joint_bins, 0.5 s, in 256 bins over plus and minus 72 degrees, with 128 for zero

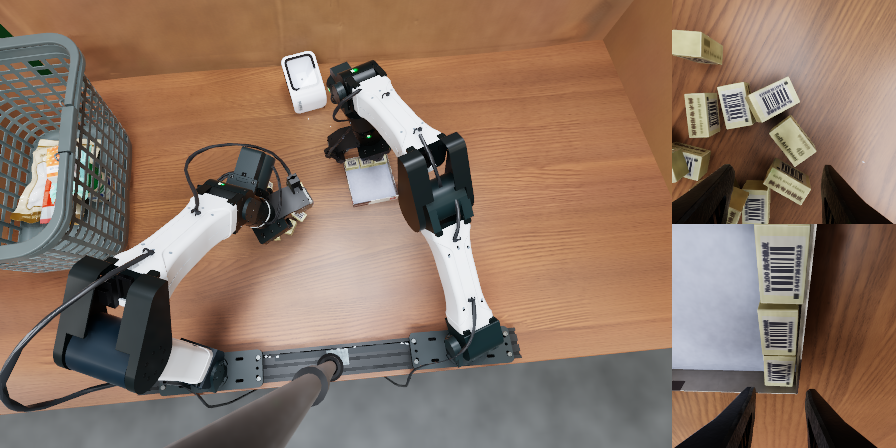R joints 20 143 125 -80 15 -74, 445 -136 49, 1 -28 -96, 100 10 -1, 27. L joints -22 95 54 -35 9 41, 296 97 62, 18 -25 -95, -90 -43 -5, 48. Camera 20 -10 824, 32 -2 -95, -9 -100 -1

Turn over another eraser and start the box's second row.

119 119 112 134 129 116 66 128 128 128 128 128 128 116
